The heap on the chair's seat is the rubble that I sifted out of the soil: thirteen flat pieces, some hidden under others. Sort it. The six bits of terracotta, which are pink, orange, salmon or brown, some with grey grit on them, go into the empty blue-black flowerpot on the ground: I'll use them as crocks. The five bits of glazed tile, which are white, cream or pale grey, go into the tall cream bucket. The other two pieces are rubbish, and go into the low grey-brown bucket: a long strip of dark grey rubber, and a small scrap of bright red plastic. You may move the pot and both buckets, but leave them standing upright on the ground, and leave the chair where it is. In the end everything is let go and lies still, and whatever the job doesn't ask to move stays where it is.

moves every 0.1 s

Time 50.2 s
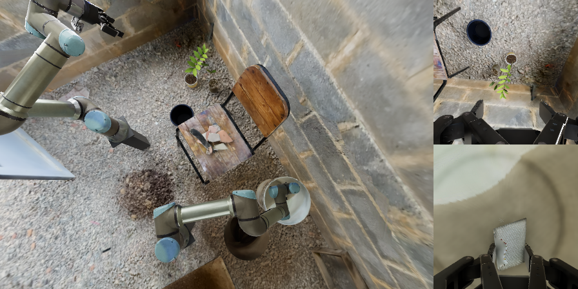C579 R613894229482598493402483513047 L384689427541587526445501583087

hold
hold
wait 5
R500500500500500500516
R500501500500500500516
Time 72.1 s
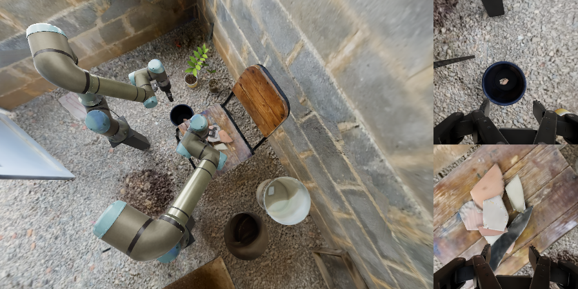C579 R478770311500600500484500401063 L417802392501600490461509592070

hold
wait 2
R513509507499500505500
R537527519497500515500
R548534523497500519500
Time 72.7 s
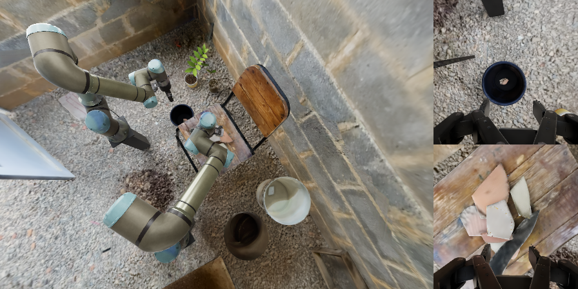C579 R486775315489599498484496401063 L417802392501600490461509592070

R532523514498500513500
R509507503500500504500
hold
hold
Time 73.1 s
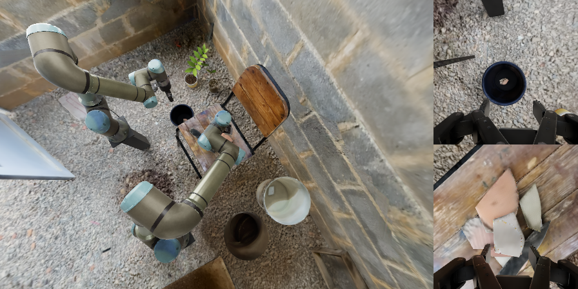C579 R491780317481598497484494401063 L417802392501600490461509592070

hold
hold
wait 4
R500504500499500501516
R499509500499500503516
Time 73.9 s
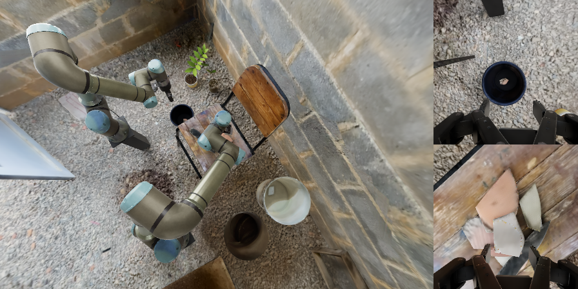C579 R491780317481598497484494401069 L417802392501600490461509592070

R499513500499500504515
R499514500500500504500
R500513500499500504500
R500513500499500504500
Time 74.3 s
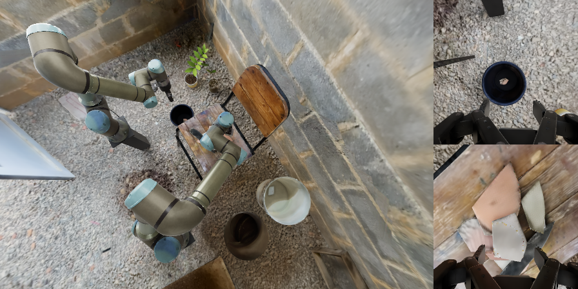C579 R490784317476597496485493401078 L417802392501600490461509592070

R499514499
R497515499
R497513499
R497511500
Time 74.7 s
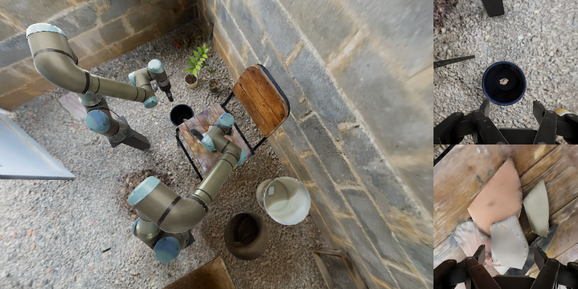C579 R490788317475597496485492401078 L417802392501600490461509592070

R498508500
R498507500
R498504499500500500470
R498503500500500500470
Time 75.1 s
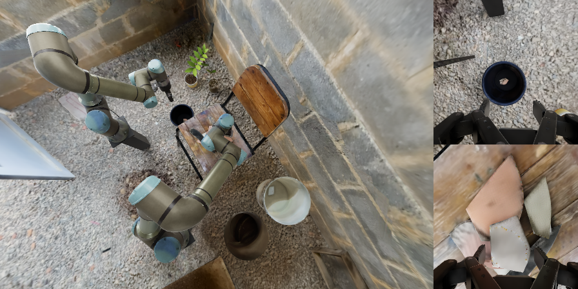C579 R490790317475597496485492401070 L417802392501600490461509592070

R498502500500500500470
R499500501500500500485
R500500500500500500487
R500500500500500500487
R500500500500500500487
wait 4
R500495500
R500489500
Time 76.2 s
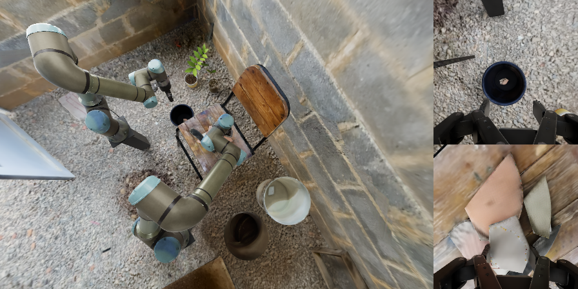C579 R489789316475597496485492401061 L417802392501600490461509592070

R500485500
R500486501
R500487500
R500487501
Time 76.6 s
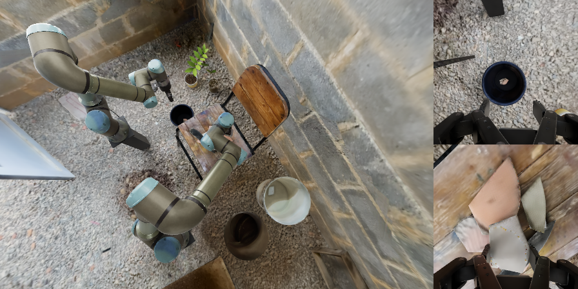C579 R489785316475597496485492401061 L417802392501600490461509592070

R500487500
R500487501
R500487500
R500486501
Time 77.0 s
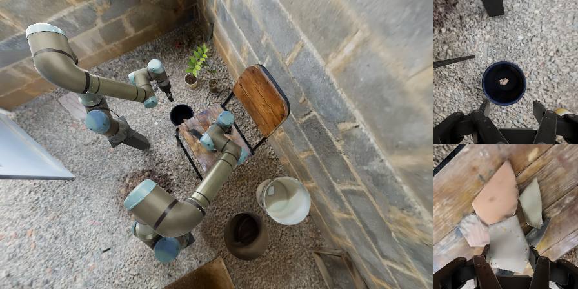C579 R489780317475597496485492401061 L417802392501600490461509592070

R500491500
R500495500
hold
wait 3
R510501495500502500490
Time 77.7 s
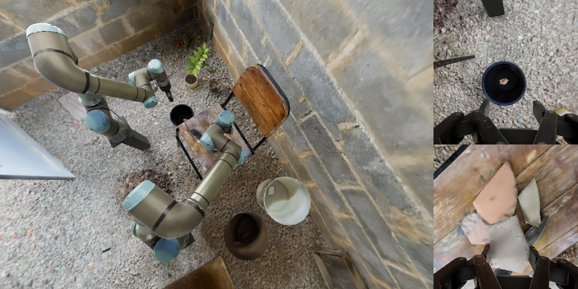C579 R489779316475597496485492401061 L417802392501600490461509592070

R537503481499507498490
R574506458498515495490
R605508431497523493490
R621510404496529492490
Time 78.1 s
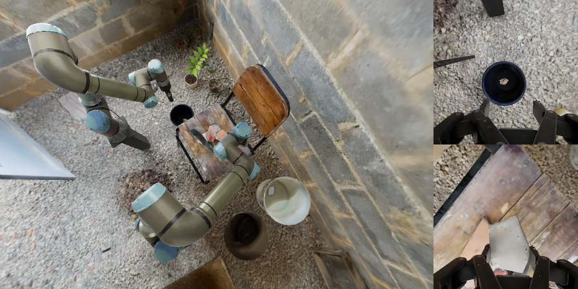C579 R517781299480598498464491407061 L417802392501600490461509592070

R579506432497519495490
R577506418496521494490
R581507396495525493490
R570507407495523494490
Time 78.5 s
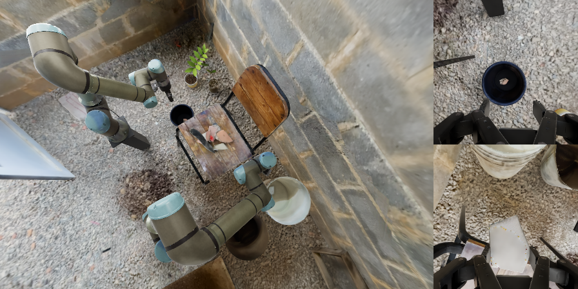C579 R548784265488599498437491423061 L417802392501600490461509592070

R556506407495521495490
R550505398495522495490
R555506369493528494490
R533504398495522496490
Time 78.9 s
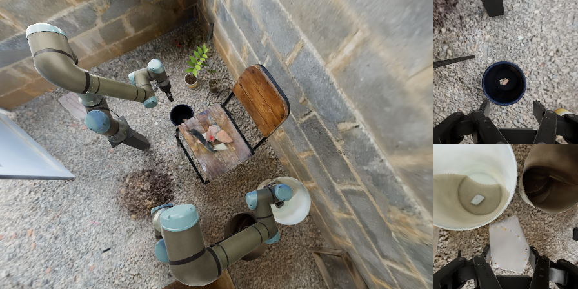C579 R566786227493600494417491445061 L417802392501600490461509592070

R518503435496514497490
R507501471499506499490
R502500493
hold
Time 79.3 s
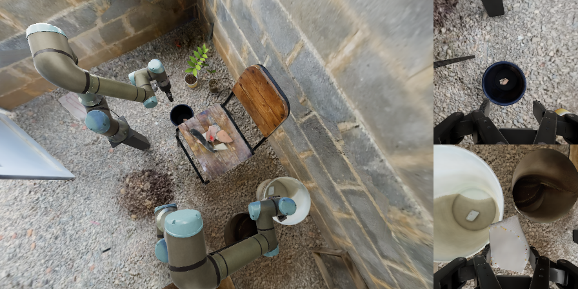C579 R569786215494600493413491452061 L417802392501600490461509592070

hold
hold
R504502500
R512509503
R524520506500501502490
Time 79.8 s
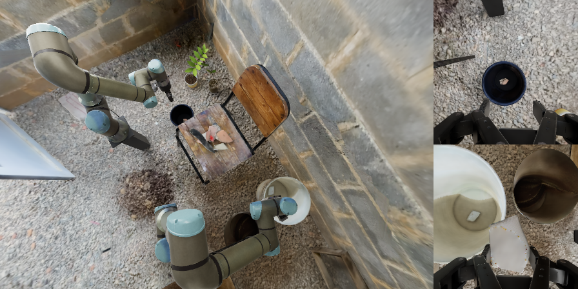C579 R572788216494600493413491452061 L417802392501600490461509592070

R535533510500502503490
R543545514501502504490
R548559517501502504490
R551571518501503505490
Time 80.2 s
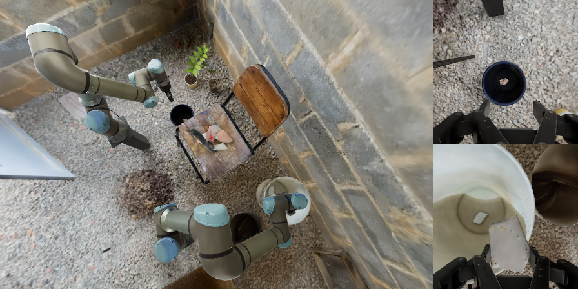C579 R588805220489599494412487454061 L417802392501600490461509592070

R549583518501503505490
R545593518501503505490
R536601518501503506490
R529606517501503506490
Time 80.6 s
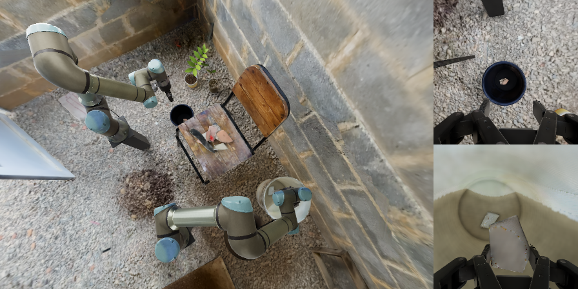C579 R605838227482598495411482458061 L417802392501600490461509592070

R519608515501503506490
R510605513501503505490
R501599511501503505490
R495588509500503504490
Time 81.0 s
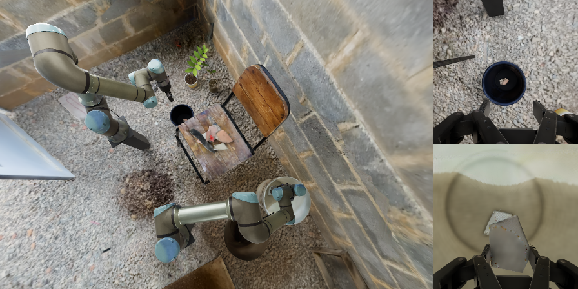C579 R609875231476597497411477461061 L417802392501600490461509592070

R492574507500502504490
R491556505500502503490
R493535503
R495516501
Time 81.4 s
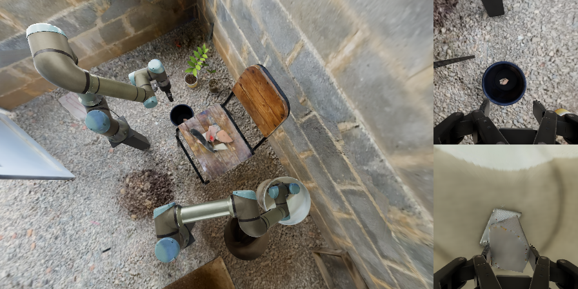C579 R607893233473596498411475463061 L417802392501600490461509592070

R498505501
R498502501
R498502501
R498502501
R498502500
hold
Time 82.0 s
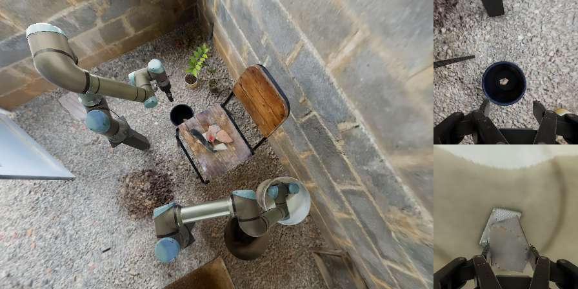C579 R606894233473596498411475463061 L417802392501600490461509592070

hold
hold
hold
R500501500500500500516
R500501500500500500516
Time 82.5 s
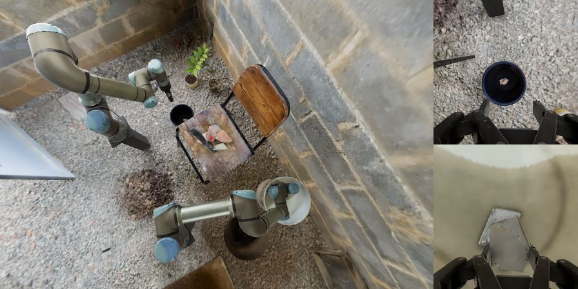C579 R606894233473596498411474463064 L417802392501600490461509592070

R500500500500500500516
R501498500500500500509
hold
hold
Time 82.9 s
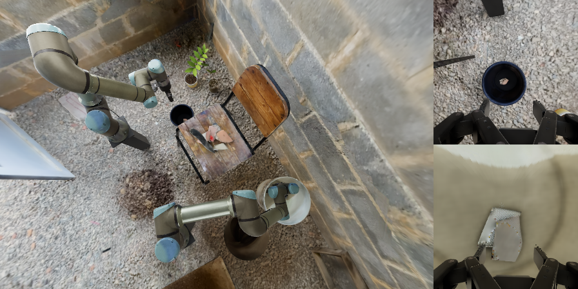C579 R606895233473596498411474463077 L417802392501600490461509592070

R502499500
R502499500
hold
hold
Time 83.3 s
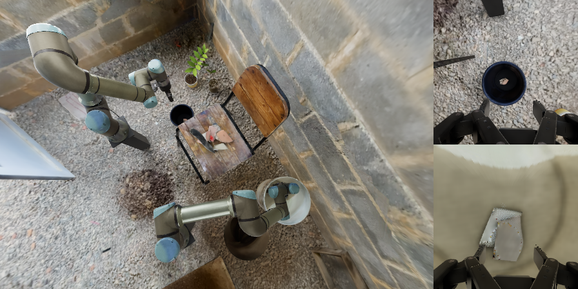C579 R606894233473596498411474463077 L417802392501600490461509592070

R500495500
R502482499500499499500
R505462497
R508441495500498497500
R506424493499498496500
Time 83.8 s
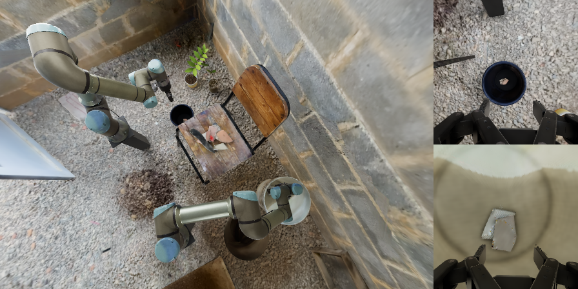C579 R608879232475597497411476461077 L417802392501600490461509592070

R502410491499497495500
R496401489499497495500
R488396486500497495500
R478395484499497495500
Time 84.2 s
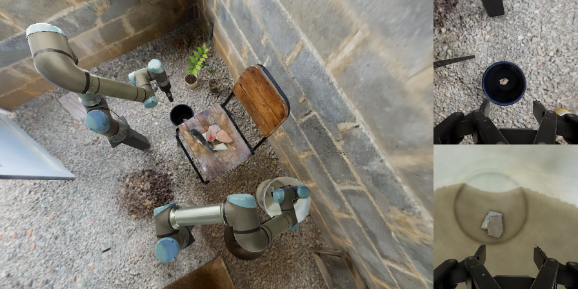C579 R605843228481598496411481458077 L417802392501600490461509592070

R468397483499497494500
R460401482499497494500
R455410481499497494500
R451421481499497495500
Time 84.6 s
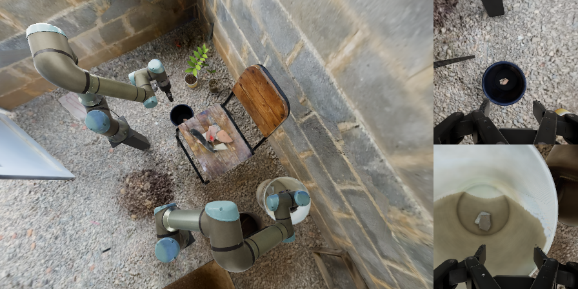C579 R590808221488599494412487455077 L417802392501600490461509592070

R450433483499497496500
R452446485499498496500
R459459487499498497500
R468471490499499497500
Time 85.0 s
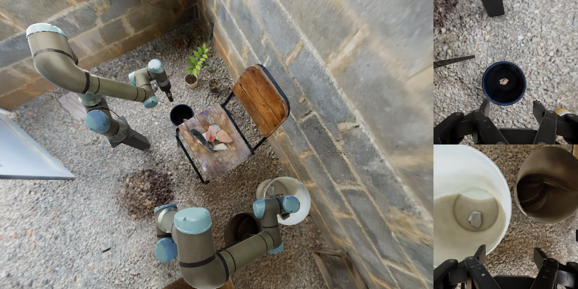C579 R573789216493599492412490453077 L417802392501600490461509592070

R481483493
R491493497
R498498499
hold
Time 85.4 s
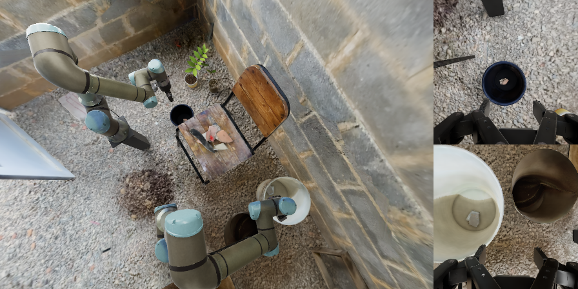C579 R569786215494599492412491453077 L417802392501600491461509592070

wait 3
L505499500501501500500
L519497499501504500500
L541493496501510500500
L562489492501515500500
L579485486501520499500
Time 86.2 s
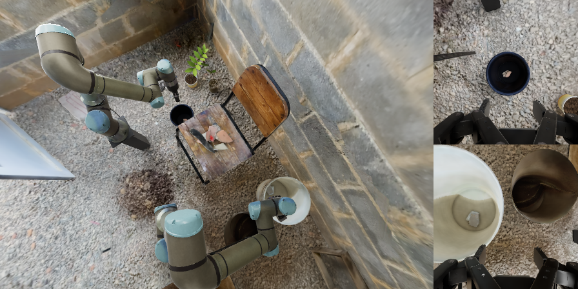C579 R569786215494599492412491453077 L434799391500600492474508596070

L592482477502523499500
L601479466502526499500
L606476453502528499500
L606474442502529499500
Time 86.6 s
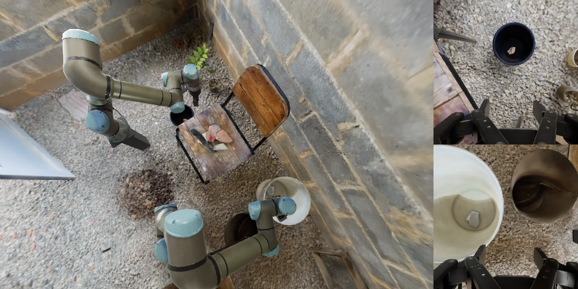C579 R569786215494599492412491453077 L471790377499600494507506600070

L603473430502530499500
L597472421503530499500
L586472415502529499500
L573474413502527499500
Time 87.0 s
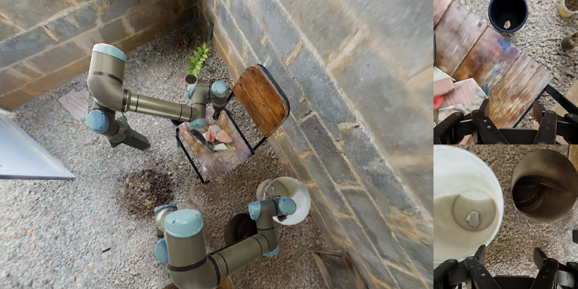C579 R569786215494599492412491453077 L505780349500600498543502590070

L560476415502525500500
L548478421502523500500
L536482433501519500500
L524487448501514499500
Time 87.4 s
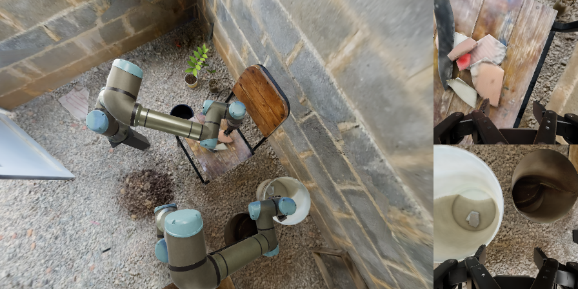C579 R569786215494599492412491453077 L522771321500600500566500575070

L514493467501508500500
L505498486501503500500
L501501497
hold
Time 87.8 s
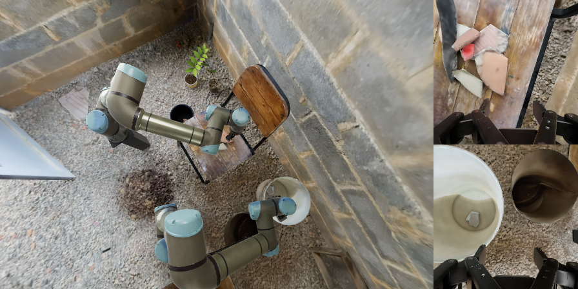C579 R569786215494599492412491453077 L525770316500600500569500572070

hold
hold
L497505499499500500500
L488516498496500498500
L477529496494500497500
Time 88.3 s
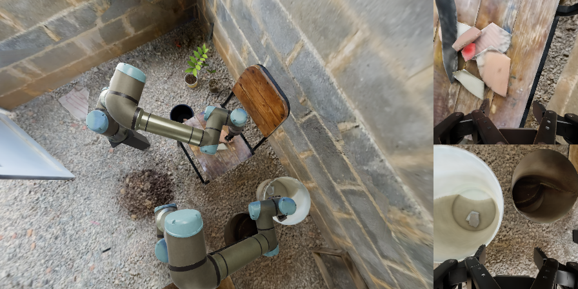C579 R569786215494599492412491453077 L522774315501600498569501572070

L468535497492500496500
L466533498493500497500
L474522500495500497500
L487509500
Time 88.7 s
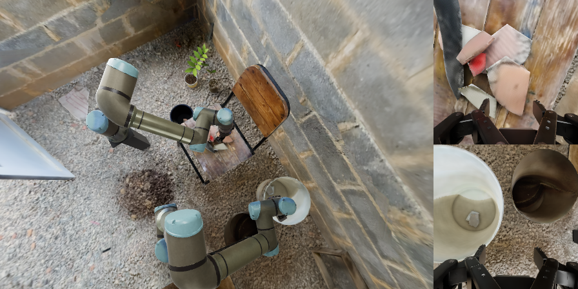C579 R569786215494599492412491453077 L511785314505599490569503572070

L497502500
hold
hold
hold
L497504502501500504517
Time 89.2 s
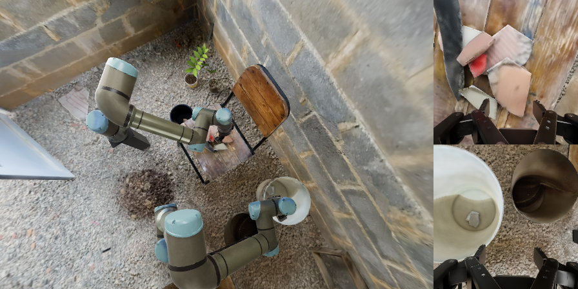C579 R569786215494599492412491453077 L511785314505599490569504572071

L495509505503501508517
L494513506504501511515
L494514507504501510500
L493513506504500510500
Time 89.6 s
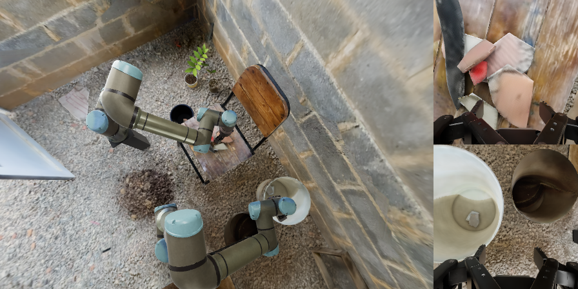C579 R569786215494599492412491453077 L509789316493600494569509572087

L493513507505500510500
L495514504503500507500
L497515501501500503500
L498513499
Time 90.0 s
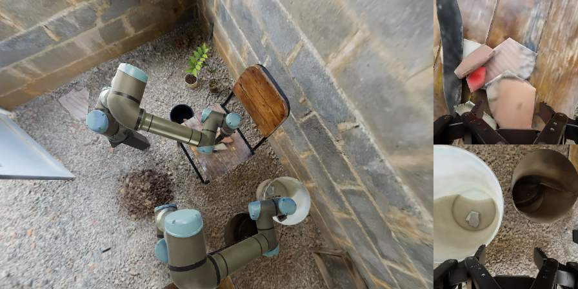C579 R569786215494599492412491453077 L507793317486599498568512572087

L498512500
L498508500
L499506500
L499504500500500501476
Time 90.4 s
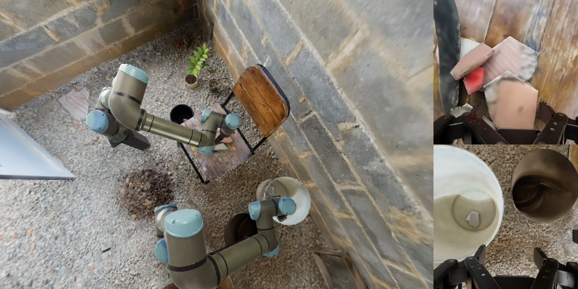C579 R569786215494599492412491453077 L507795317486599498568512572086

L500503500500500501476
L500502500500500500478
L500501500500501500486
L500501500500501500486
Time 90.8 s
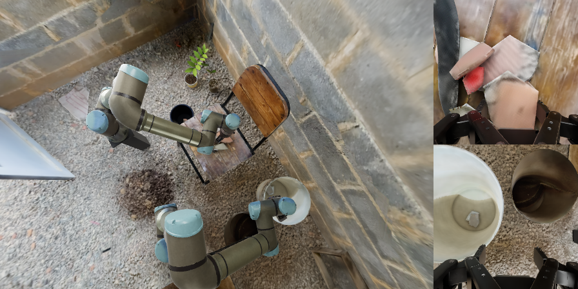C579 R569786215494599492412491453077 L507796317486599497569512572077

L499501501500500500486
hold
hold
hold
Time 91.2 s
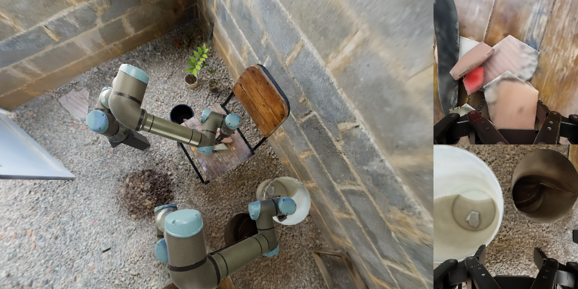C579 R569786215494599492412491453077 L507796317486599497568512572077

hold
L499495500
L499490500
L499485500
L502482500
L502482500
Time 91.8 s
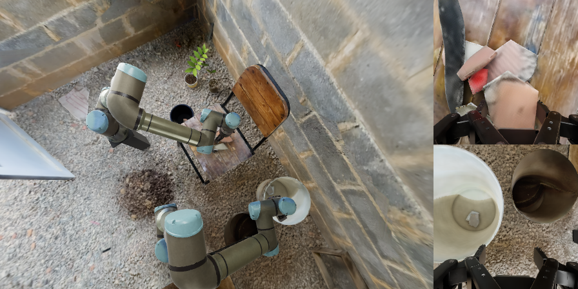C579 R569786215494599492412491453077 L506792317485599497568512572077

L502483500
L501483500
L501483500
L501483500
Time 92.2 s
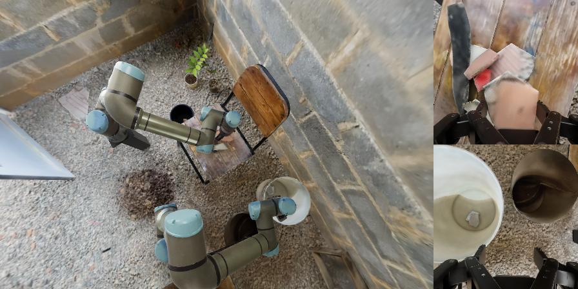C579 R569786215494599492412491453077 L506786317485599497568512572077

L501483500
L501488500
L501493500
L501497500
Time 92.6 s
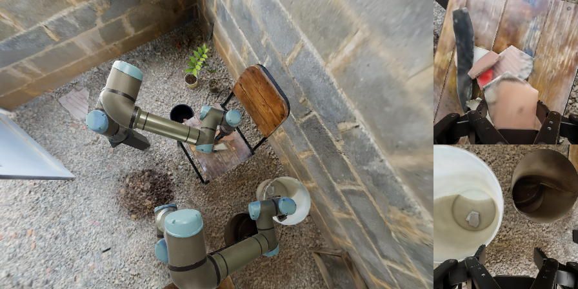C579 R569786215494599492412491453077 L506783317485599497568512572077

L501497500
L501498500
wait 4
L498501505
L492502518500496499490
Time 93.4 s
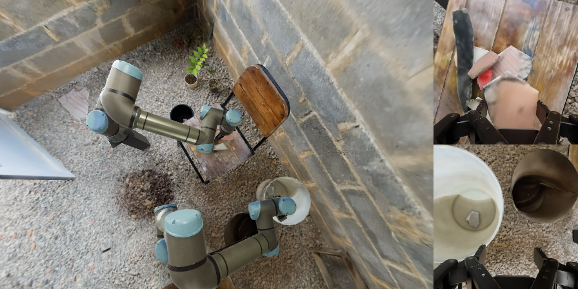C579 R569786215494599492412491453077 L506783318486599497568512572077

L482505537500490497490
L470508554500484495490
L459510566500481494490
L448511572499479493490
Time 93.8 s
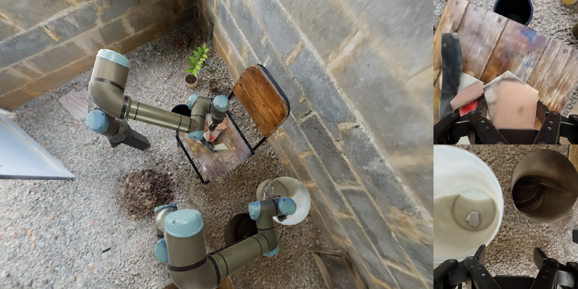C579 R569786215494599492412491453077 L495786338493600495553508584077

L438511573499478493490
L429511570499477492490
L425511562500478493490
L427510552500479493490
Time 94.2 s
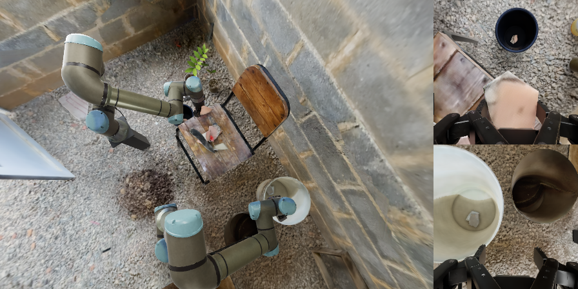C579 R569786215494599492412491453077 L469790363504600494528505596077

L435509540499482494490
L447507529499486495490
L466504517500492497490
L485502507500497499490
